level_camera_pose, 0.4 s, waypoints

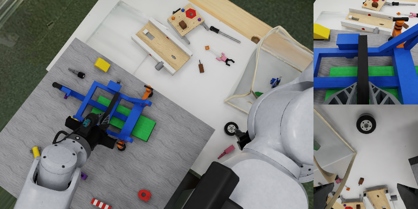R 256 1038 189, -23 87 43, -88 0 -48, 66. L -144 1023 206, 31 70 64, 90 0 -43, 12. Camera 1240, 0 97 23, 100 0 0
R564760297477587543412500452066 L464756301531570564590500457012

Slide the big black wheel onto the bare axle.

R563799299479587544410500457067 L464756301531571564590500457000
